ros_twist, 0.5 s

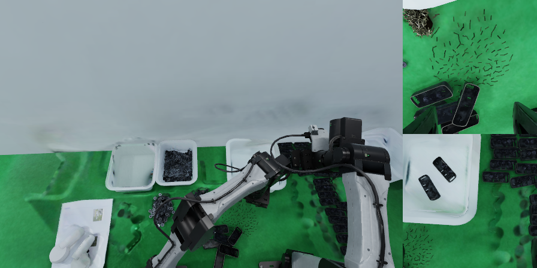R 274 -273 307, 49 1 -87, -1 -100 -1, 98. L 208 -100 154, -1 4 -100, -30 -95 -4, 58. Camera -55 77 884, 62 -2 -78, -4 -100 -1

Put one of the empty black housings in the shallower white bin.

right_twist: {linear: {x: 0.000, y: 0.000, z: 0.000}, angular: {x: 0.00, y: 0.00, z: 0.00}}
right_gripper: {position: 0.098}
left_twist: {linear: {x: -0.070, y: 0.027, z: -0.025}, angular: {x: 0.08, y: -0.07, z: -0.35}}
left_gripper: {position: 0.059}
